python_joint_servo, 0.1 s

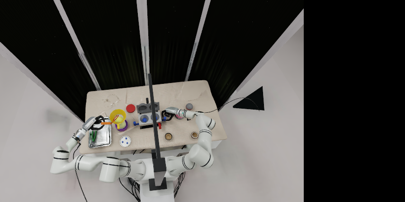R joints 57 -95 -15 -37 -112 53 78, 427 -119 42, -46 70 -54, 83 56 2, 34, tips -17 88 122, -34 116 149, -43 76 115, -55 77 96, -72 81 90. L joints -16 -60 -8 -61 122 83 -76, 337 336 254, -5 -96 -28, 93 -15 34, 17, tips 8 88 114, 30 106 149, 28 82 89, 43 83 79, 60 85 70. Camera -151 24 1340, 51 -3 -86, -9 -100 -2
right.servo_j([1.002, -1.667, -0.254, -0.640, -1.949, 0.931, 1.356])
right.gripper.move(0.034)
right.move_thumb(-0.017, 0.088, 0.122)
right.move_index(-0.034, 0.116, 0.149)
right.move_middle(-0.043, 0.076, 0.115)
right.move_ring(-0.055, 0.077, 0.096)
right.move_little(-0.072, 0.081, 0.090)
left.servo_j([-0.271, -1.055, -0.143, -1.058, 2.125, 1.447, -1.327])
left.gripper.move(0.017)
left.move_thumb(0.008, 0.088, 0.114)
left.move_index(0.030, 0.106, 0.149)
left.move_middle(0.028, 0.082, 0.089)
left.move_ring(0.043, 0.083, 0.079)
left.move_little(0.060, 0.085, 0.070)

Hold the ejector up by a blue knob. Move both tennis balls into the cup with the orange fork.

right.servo_j([1.003, -1.669, -0.261, -0.629, -1.956, 0.939, 1.363])
right.gripper.move(0.041)
right.move_thumb(-0.016, 0.088, 0.122)
left.servo_j([-0.171, -0.986, -0.166, -1.122, 2.098, 1.466, -1.153])
left.gripper.move(0.000)
left.move_thumb(0.009, 0.088, 0.115)
left.move_index(0.030, 0.105, 0.149)
